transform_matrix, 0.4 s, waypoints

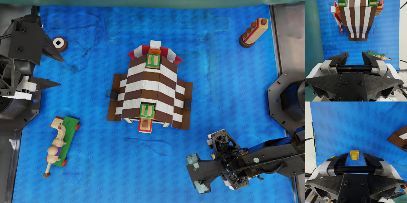R -171 -195 20, 0 0 -100, 93 36 1, 58. L 24 226 230, 3 -45 -89, -99 8 -8, 48. Camera -138 9 678, 20 0 -98, 1 -100 0
right matrix: -0.356 0.935 0.005 -0.171 0.935 0.356 0.003 -0.195 0.002 0.006 -1.000 0.020; gripper: 0.058
left matrix: -0.102 -0.994 0.034 0.024 -0.892 0.076 -0.445 0.226 0.440 -0.076 -0.895 0.230; gripper: 0.048

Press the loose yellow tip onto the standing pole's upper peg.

right matrix: -0.356 0.935 0.002 -0.173 0.935 0.356 0.000 -0.196 -0.001 0.002 -1.000 0.016; gripper: 0.059
left matrix: -0.101 -0.994 0.034 0.024 -0.893 0.075 -0.445 0.226 0.439 -0.075 -0.895 0.230
